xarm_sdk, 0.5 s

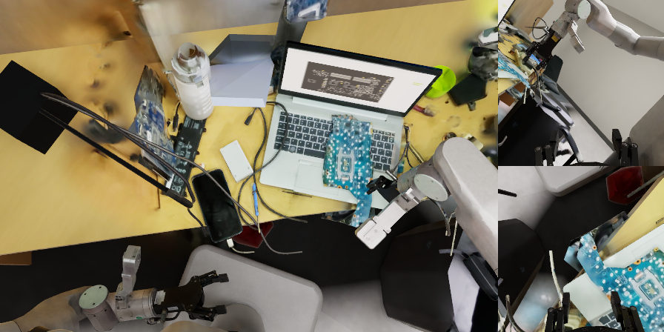R 417 -213 83, -5 8 -100, 45 89 5, 52. L 125 65 120, 42 -90 16, -71 -21 68, 70. Camera 189 24 1000, 23 7 -97, 30 -96 0
right.set_servo_cartesian([416.9, -213.3, 82.6, 177.2, -4.9, 153.3])
right.set_gripper_position(634)
left.set_servo_cartesian([125.0, 64.6, 120.5, 77.0, -46.0, 34.3])
left.set_gripper_position(850)

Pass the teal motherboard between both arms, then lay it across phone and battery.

right.set_servo_cartesian([413.5, -199.7, 74.7, 178.8, -1.7, 166.9])
right.set_gripper_position(624)
left.set_servo_cartesian([125.0, 64.6, 120.4, 77.0, -45.9, 34.3])
